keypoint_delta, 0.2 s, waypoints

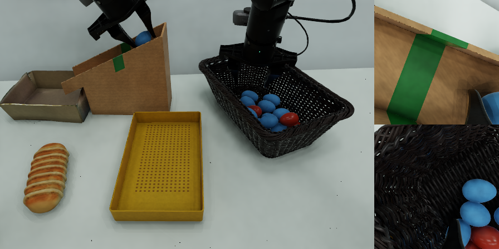R 131 322 510, 3 94 33, 98 4 -20, 56. L -99 240 545, 36 87 34, 83 -46 31, 36. Camera 416, -2 66 75, 100 2 0

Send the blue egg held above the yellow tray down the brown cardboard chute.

R504504503496498503505498500 L500497502468517491529483514
